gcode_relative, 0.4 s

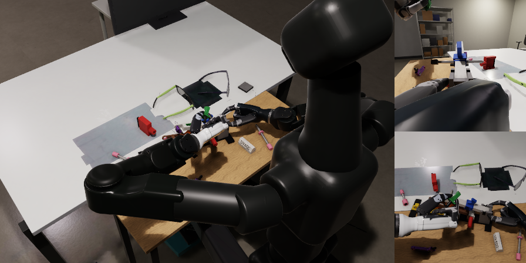R 442 -80 82, 21 98 1, 98 -21 -1, 36, tips -31 82 170, -33 139 178, -33 99 117, -52 101 114, -69 103 109. L 396 44 231, 84 -53 7, -40 -71 -58, 11, tips -7 93 172, -7 130 182, 6 98 122, 25 101 123, 44 103 122. Camera -267 552 1054, 55 -39 -74, -58 -81 0

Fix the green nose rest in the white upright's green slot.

T1 G91 G1 X0.0 Y0.0 Z0.0 A0.0 B0.0 C0.0 S0.0
T2 G91 G1 X-6.8 Y29.2 Z-0.6 A14.9 B-1.7 C-6.3 S0.0
